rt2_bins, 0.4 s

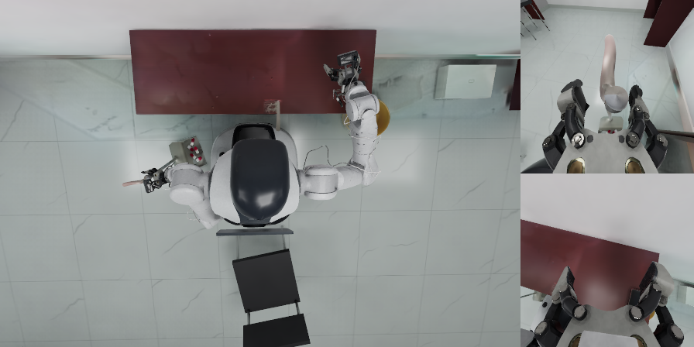R 457 -343 304, 78 22 -59, 27 -96 0, 120. L -102 590 -18, -21 93 -31, 98 22 0, 76. Camera 255 -1 1512, -21 -2 -98, -1 -100 2

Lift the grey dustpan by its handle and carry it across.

0 128 128 128 128 128 128 0 127 130 114 128 129 126 199
